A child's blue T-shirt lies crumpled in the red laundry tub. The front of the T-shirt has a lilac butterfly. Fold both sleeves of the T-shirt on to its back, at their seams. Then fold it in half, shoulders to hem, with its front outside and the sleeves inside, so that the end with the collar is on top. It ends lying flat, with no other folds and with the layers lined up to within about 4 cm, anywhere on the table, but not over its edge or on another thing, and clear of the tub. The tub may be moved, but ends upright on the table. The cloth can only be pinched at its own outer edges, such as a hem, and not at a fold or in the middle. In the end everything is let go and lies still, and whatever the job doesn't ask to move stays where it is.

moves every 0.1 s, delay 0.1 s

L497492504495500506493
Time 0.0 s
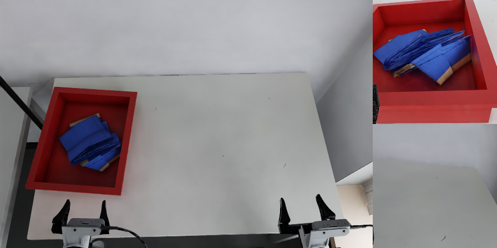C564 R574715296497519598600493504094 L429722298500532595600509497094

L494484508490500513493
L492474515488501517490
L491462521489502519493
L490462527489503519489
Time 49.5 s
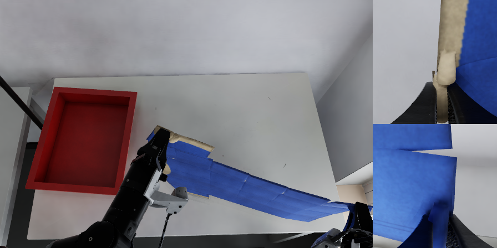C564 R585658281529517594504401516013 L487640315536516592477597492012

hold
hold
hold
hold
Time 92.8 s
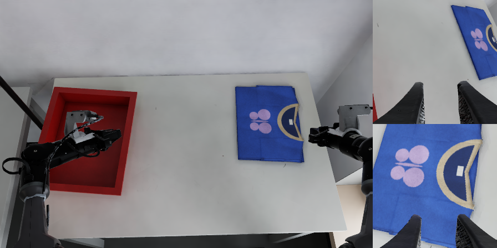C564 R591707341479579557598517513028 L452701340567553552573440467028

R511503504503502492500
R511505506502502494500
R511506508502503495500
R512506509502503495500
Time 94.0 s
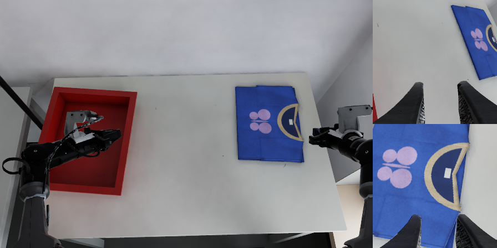C564 R593708341485579559599509512028 L452701340567553552573440467028

hold
hold
hold
hold
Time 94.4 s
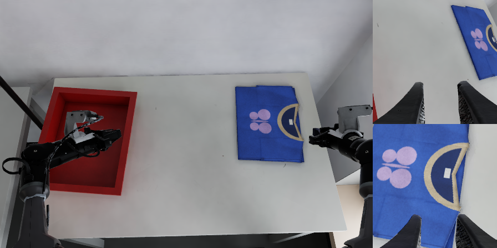C564 R593708341485579559599509512028 L452701340567553552573440467028

hold
hold
hold
hold
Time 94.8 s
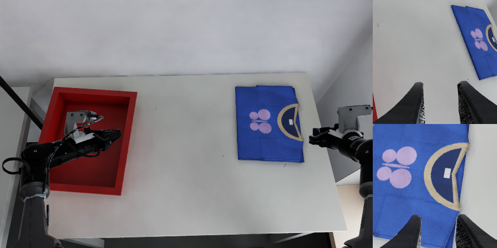C564 R593708341485579559599509512028 L452701340567553552573440467028

hold
hold
hold
hold
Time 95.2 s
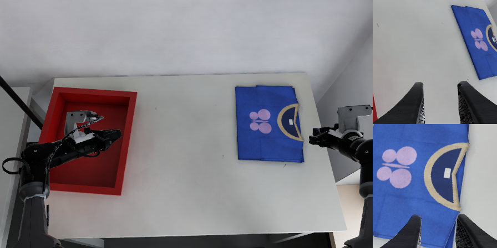C564 R593708341485579559599509512028 L452701340567553552573440467028

done
